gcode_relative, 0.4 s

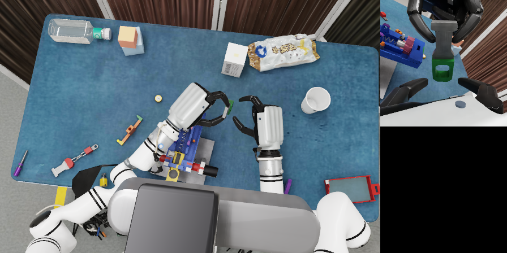R 457 -117 202, 38 85 -36, 84 -15 53, 43, tips -10 68 130, -9 132 136, -15 88 81, -33 87 76, -52 92 73. L 437 -81 243, 7 -93 -37, 84 -15 53, 19, tips -7 77 136, -5 120 143, 6 89 89, 23 90 84, 42 97 82. Camera 197 -20 1105, 21 3 -98, 13 -99 0

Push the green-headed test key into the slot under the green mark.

T1 G91 G1 X5.5 Y13.5 Z-5.6 A-0.4 B1.0 C-0.5 S49.2
T2 G91 G1 X0.2 Y0.4 Z-0.4 A0.0 B0.0 C0.0 S0.0
